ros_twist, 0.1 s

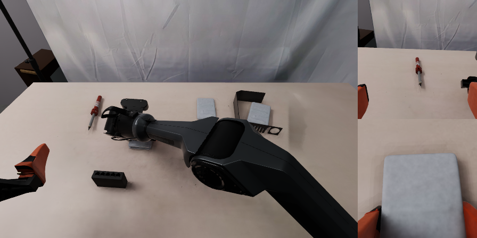R 401 110 14, 56 -7 -82, -12 -99 1, 74. L 187 307 201, 99 5 -14, 5 -100 3, 100. Camera -15 -9 493, 71 -1 -71, -1 -100 0

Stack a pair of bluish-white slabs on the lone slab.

right_twist: {linear: {x: 0.080, y: -0.159, z: 0.043}, angular: {x: -0.02, y: -0.01, z: 0.03}}
right_gripper: {position: 0.033}
left_twist: {linear: {x: 0.000, y: 0.000, z: 0.000}, angular: {x: 0.00, y: 0.00, z: 0.00}}
left_gripper: {position: 0.100}
